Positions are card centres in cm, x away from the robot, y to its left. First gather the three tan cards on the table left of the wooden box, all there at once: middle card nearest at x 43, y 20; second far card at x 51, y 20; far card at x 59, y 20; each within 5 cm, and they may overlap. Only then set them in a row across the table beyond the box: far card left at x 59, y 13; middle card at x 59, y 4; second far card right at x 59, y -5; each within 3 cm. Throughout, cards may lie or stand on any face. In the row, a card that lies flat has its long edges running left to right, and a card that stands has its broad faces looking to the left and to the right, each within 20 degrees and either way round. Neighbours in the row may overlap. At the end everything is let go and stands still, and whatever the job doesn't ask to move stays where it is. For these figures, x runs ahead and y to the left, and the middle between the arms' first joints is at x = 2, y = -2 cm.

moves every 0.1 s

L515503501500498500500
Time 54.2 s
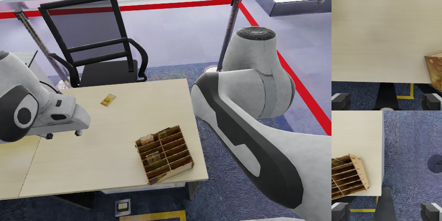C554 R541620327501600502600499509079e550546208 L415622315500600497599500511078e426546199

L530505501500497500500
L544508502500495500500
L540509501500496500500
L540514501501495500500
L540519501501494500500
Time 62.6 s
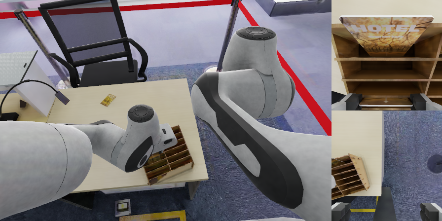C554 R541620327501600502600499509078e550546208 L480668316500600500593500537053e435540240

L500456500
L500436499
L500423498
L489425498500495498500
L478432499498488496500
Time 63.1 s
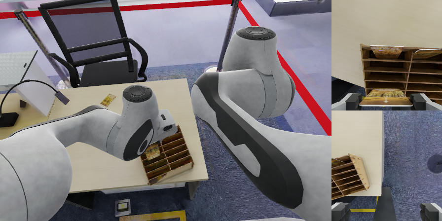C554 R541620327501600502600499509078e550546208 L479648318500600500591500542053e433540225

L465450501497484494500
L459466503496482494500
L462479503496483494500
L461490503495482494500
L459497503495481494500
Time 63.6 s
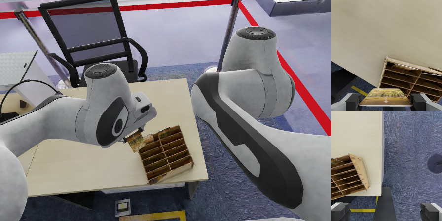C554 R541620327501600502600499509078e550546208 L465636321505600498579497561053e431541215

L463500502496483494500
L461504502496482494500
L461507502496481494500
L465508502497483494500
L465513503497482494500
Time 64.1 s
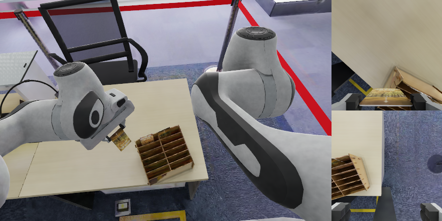C554 R541620327501600502600499509078e550546208 L449638324511599496563496578053e431541216

L465518505497481494500
L468520506497482494500
L469526508497482493500
L470531510497481493500
L474531510497482494500
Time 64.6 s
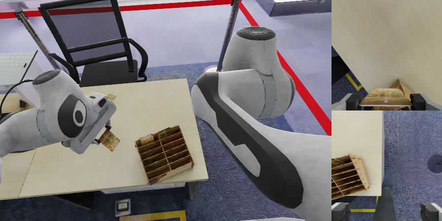C554 R541620327501600502600499509078e550546208 L436645326517598497543495590053e430540221

L476536510497482494500
L478539510497481493500
L481537509497482494500
L483542509497481494500
L485545509497480494500
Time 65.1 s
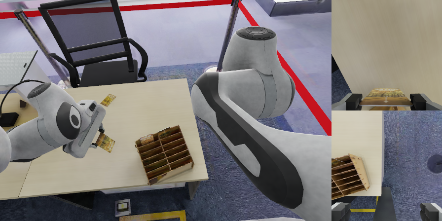C554 R541620327501600502600499509078e550546208 L428657329523597499521496598053e427539234

L488543508497482494500
L492546507496482494500
L494549507496481494500
L496545507497482495500
L487543505497486499500
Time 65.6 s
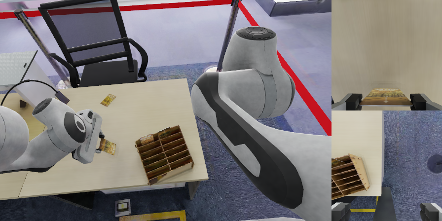C554 R541620327501600502600499509078e550546208 L424672330529596502498498600053e423540249

L479540504497490503500
L474537504498494509500
L473534504498496512500
L476530503498498513500
L485524502498499510500
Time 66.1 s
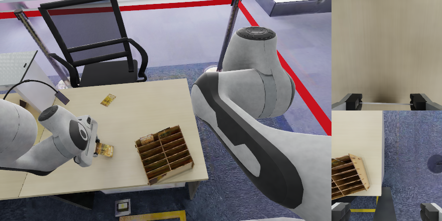C554 R541620327501600502600499509078e550546208 L416682330517599502491499600053e420543259

L490524501498500509500
L494523501499500508500
L496523501499500508500
L497522500499500507500
L498521499498500507500
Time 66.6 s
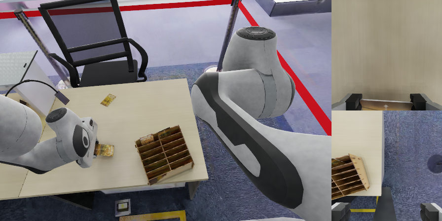C554 R541620327501600502600499509078e550546208 L413687331507600502492499600053e419545264

L498520498498500506500
L498520498498500506500
L498520498499500506500
L499517499499500504500
L500514499
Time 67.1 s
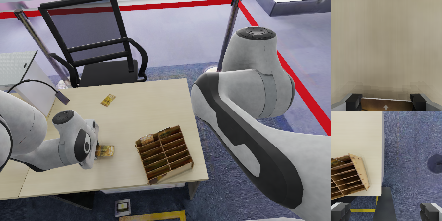C554 R541620327501600502600499509078e550546208 L412691331501600501491499600053e420546268

L500511499
L500509500
L500508500
L500507500
L500505500
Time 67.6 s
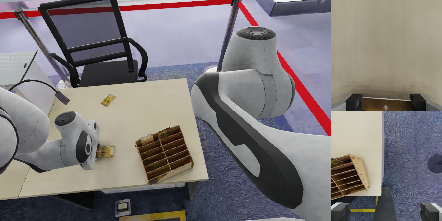C554 R541620327501600502600499509078e550546208 L412693330501600500491500600053e420547270

L500503501
hold
hold
hold
L500498501
L500498501
L500498501
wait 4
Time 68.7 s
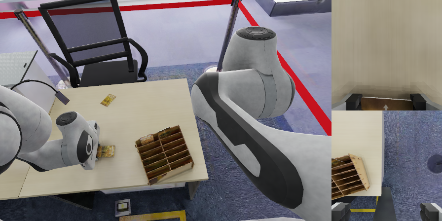C554 R541620327501600502600499509078e550546208 L412694331500600500492500600053e420548271

L500499499500500500514
L500499499500500500514
L500499499500500500509
hold
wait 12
L506482499500508500500
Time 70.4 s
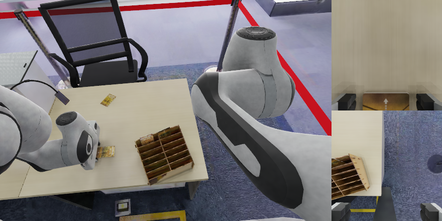C554 R541620327501600502600499509078e550546208 L412693331500600500492500600067e421547270

L512465499500516500500
L521451498500523500500
L527442497500527500500
L534442495500528499500
L539445493499529499500
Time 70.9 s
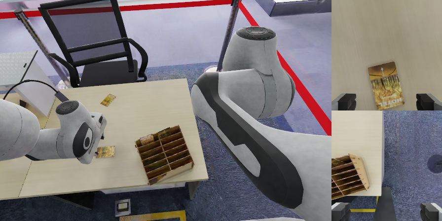C554 R541620327501600502600499509078e550546208 L419680332500600501515499599067e422542257

L543451493499530499500
L545456493499530500500
L547460494499530500500
L548463494499530500500
L547467496499528499500
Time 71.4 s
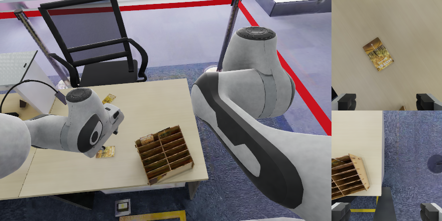C554 R541620327501600502600499509078e550546208 L438662330499600501551499586067e424539238

L546470498499527499500
L537477500498522499500
L538480500498521499500
L541481500497522498500
L538484501497520498500
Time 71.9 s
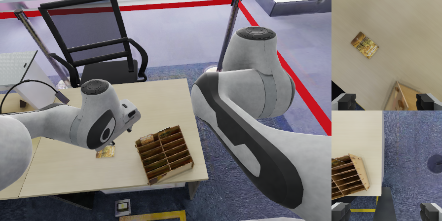C554 R541620327501600502600499509078e550546208 L452653329498600502572500569067e425538232

L542484501497520498500
L541486501497520498500
L540487500497519498500
L530491501497515498500
L526496501497513498500
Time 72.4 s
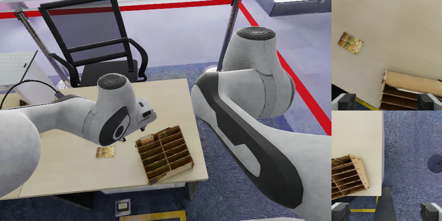C554 R541620327501600502600499509078e550546208 L464648329498600503585500553067e425538232

L523499502497512498500
L523501502497511498500
L523502502496510498500
L522503502496509498500
L520503503496508498500
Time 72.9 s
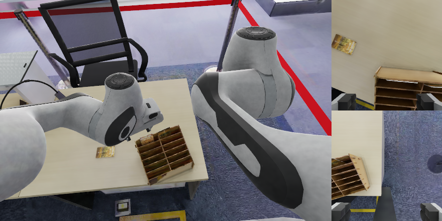C554 R541620327501600502600499509078e550546208 L469648328499600503589500545067e426538232

L519504503496508499500
L518504503496507499500
L518504503496507499500
L515503503496506498500
L512503504496505498500
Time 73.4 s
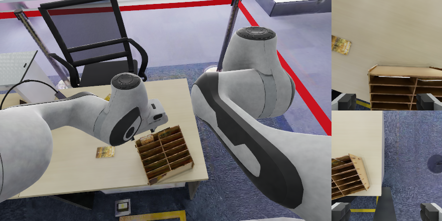C554 R541620327501600502600499509078e550546208 L472648328499600503591500540067e427538234

L510503504496504498500
L509503503496503498500
L509503503496503498500
L509503503496503499500
L507503503497503499500
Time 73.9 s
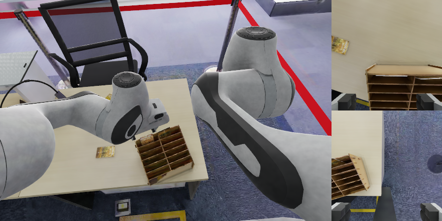C554 R541620327501600502600499509078e550546208 L474648328500600501592500538067e427539235

L505503503
L502502502
hold
L498499500
L497498500
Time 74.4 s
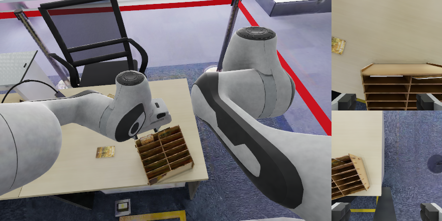C554 R541620327501600502600499509078e550546208 L475649329500600500593500537067e428539237

L498498499
L498498499
L499498499
L499498498
L499498498
L499498498
L499499498
L499499498
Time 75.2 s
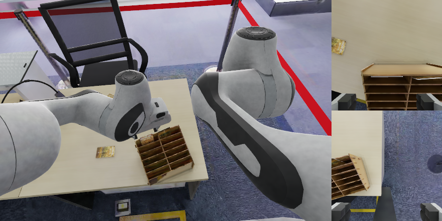C554 R541620327501600502600499509078e550546208 L475648329500600500593500537067e428539237

L499500498
L499501498
L499501499
L499501499
hold
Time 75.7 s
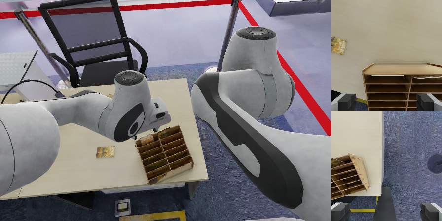C554 R541620327501600502600499509078e550546208 L475648329500600500593500537067e428539237

hold
L498509505
L496516509
L496520513
L497522514
L499522513
L501521511
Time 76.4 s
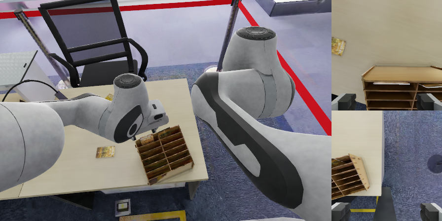C554 R541620327501600502600499509078e550546208 L473653330500600499592500538067e429539239

L502518509
L502517508
L501516507
L501515507
L501515507
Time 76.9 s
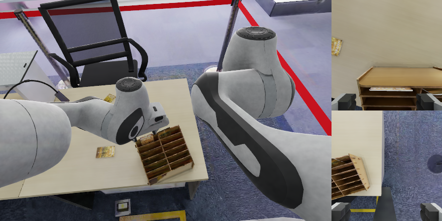C554 R541620327501600502600499509078e550546208 L473657330501600499592500538067e430539243

L501513507
L501512507
L501510507
L501509507
L501508507
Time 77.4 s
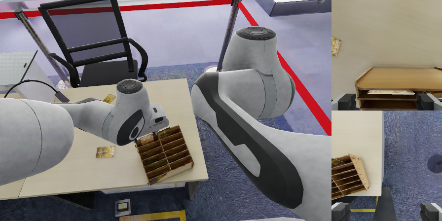C554 R541620327501600502600499509078e550546208 L473658330501600499592500538067e430539244

L501507507
L501507507
L501507507
L501506506
L500505505
L500502504
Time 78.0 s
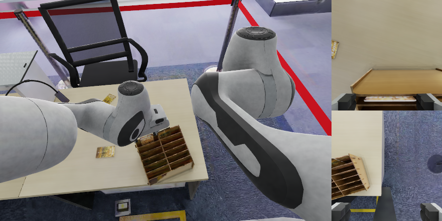C554 R541620327501600502600499509078e550546208 L473660331500600500593500537067e431540246

L501500503
L501498503
L500498502
hold
hold
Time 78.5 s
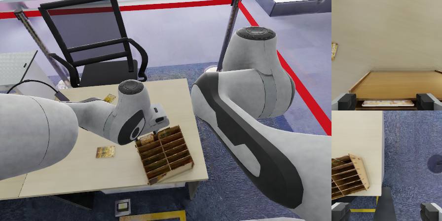C554 R541620327501600502600499509078e550546208 L473660333500600500593499537067e431540247

hold
L501500498
L501500498
L501500498
L501500498
L501500498
L501500498
L501500498499500500495
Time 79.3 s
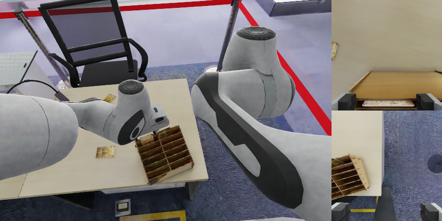C554 R541620327501600502600499509078e550546208 L473660332500600500593500537064e431540247

L501500498499500500495
L500499499500500500494
L500499500500500500494
L500499500500500500495
L500499500500500500494
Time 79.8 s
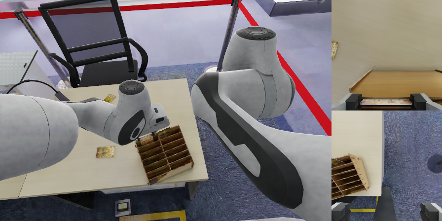C554 R541620327501600502600499509078e550546208 L473660332500600500593500537053e431540246

L500499500500500500495
L500499500500500500494
L500499500500500500507
hold
hold
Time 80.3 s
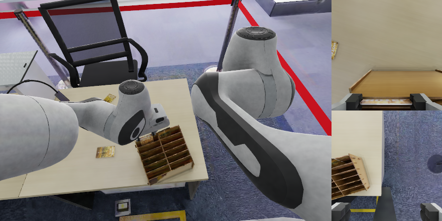C554 R541620327501600502600499509078e550546208 L473660332500600500593500537053e431540246

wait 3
L500478500
L500456500
L498438500500499499500
L497427500501498498500
L484441503500490496500
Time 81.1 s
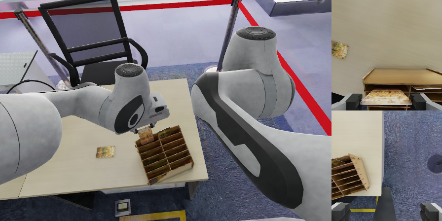C554 R541620327501600502600499509078e550546208 L473644334499600499592501539053e428539239

L472458507499484495500
L473480506498485495500
L468497511497483495500
L466508514497480494500
L473509512497483495500
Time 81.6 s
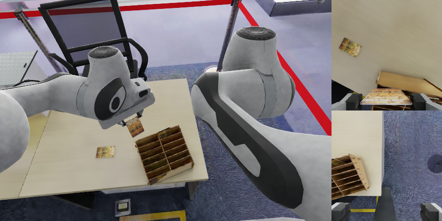C554 R541620327501600502600499509078e550546208 L462636337504600498582498557053e425538233

L470515513497482494500
L469520515497480494500
L476519513498483495500
L473523516498482495500
L472526517498479494500
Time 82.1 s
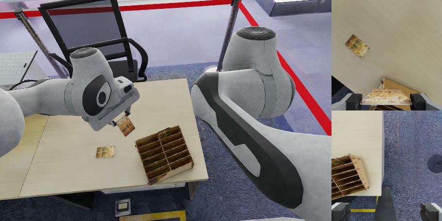C554 R541620327501600502600499509078e550546208 L451641341510599495567497574053e424539238

L477523515499483495500
L474527516499481495500
L473530517499479494500
L478526515500483495500
L476530515499481495500
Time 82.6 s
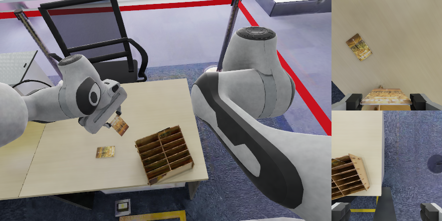C554 R541620327501600502600499509078e550546208 L443648345516599495550496587053e424539244

L474533516499479495500
L479528514499483496500
L477532515499481495500
L477535516499479495500
L481530515500483496500
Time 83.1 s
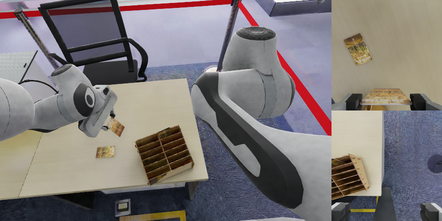C554 R541620327501600502600499509078e550546208 L434659349523597496526497596053e424541253

L480535515499481496500
L480538516499479495500
L483532514499482496500
L482538513499481496500
L482542514499479496500
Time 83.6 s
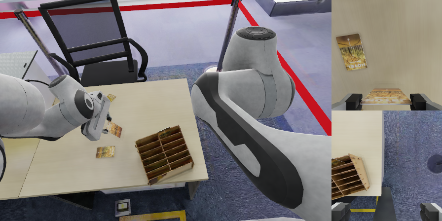C554 R541620327501600502600499509078e550546208 L429670352529596499503500600053e423544263

L485535512499483497500
L476533508499489503500
L467529506500494508500
L472520505501497507500
L472522503501498511500
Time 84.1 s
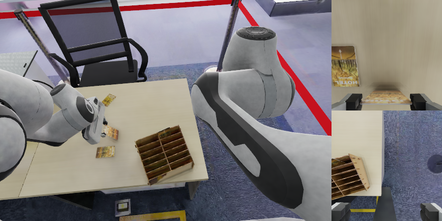C554 R541620327501600502600499509078e550546208 L421679353526597501492501600053e423548271

L473524503500499513500
L474528501500499514500
L481526500500499511500
L485527499500499510500
L489526499500499510500
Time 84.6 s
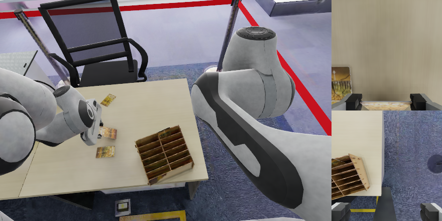C554 R541620327501600502600499509078e550546208 L415683353515599501492501600053e423550274

L491526499500500510500
L493524499500500509500
L494523499500500508500
L494522498500500507500
L494522498500500507500
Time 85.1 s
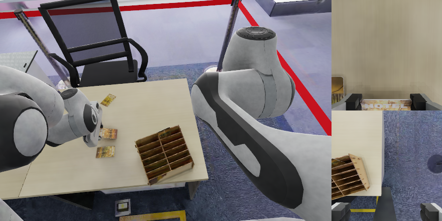C554 R541620327501600502600499509078e550546208 L413688353506600500491500600053e425552278

L494522498500500507500
L495519498500500506500
L496515499500500504500
L496512499
L496510500
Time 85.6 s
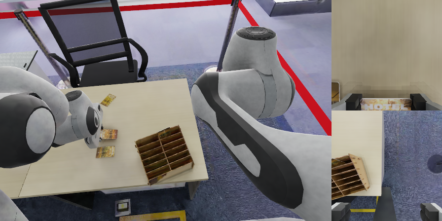C554 R541620327501600502600499509078e550546208 L412691353502600499491501600053e427553280

L496510500
L496510500
L497509500
L497507500
L498504500
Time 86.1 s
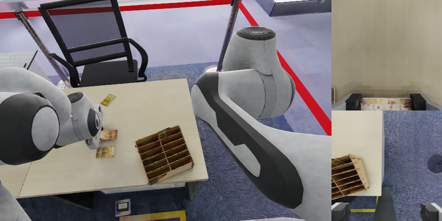C554 R541620327501600502600499509078e550546208 L411693353500600500491500600053e427554281

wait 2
L500498500
L500498500
L500498500
L501498500
L501498500
L501498500
L501498500
L501498500
L501498500500500500514
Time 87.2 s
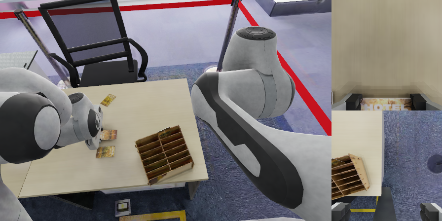C554 R541620327501600502600499509078e550546208 L411694353500600500491500600055e427555282

L501498500500500500514
L501498500500500500509
L500498500
L500498500
L500498500
L500498500
L500498500
L500498499
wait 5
L501500498
hold
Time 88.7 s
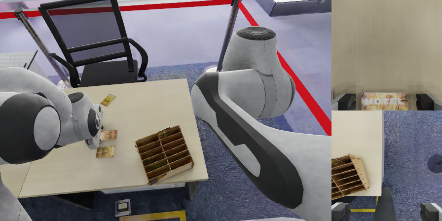C554 R541620327501600502600499509078e550546208 L411693353500600500491500600067e427555282

hold
L510480497500508500500
L520460495500515500500
L534446492501521499500
L544438489501524498500
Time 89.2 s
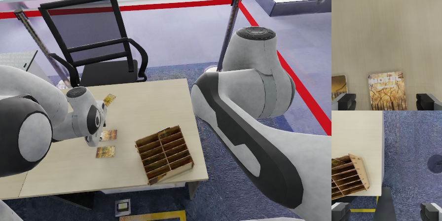C554 R541620327501600502600499509078e550546208 L417685353499600499505501600067e428550275

L551440485501526498500
L554446483501527499500
L556453483501527499500
L559459483501528499500
L554467485500526499500
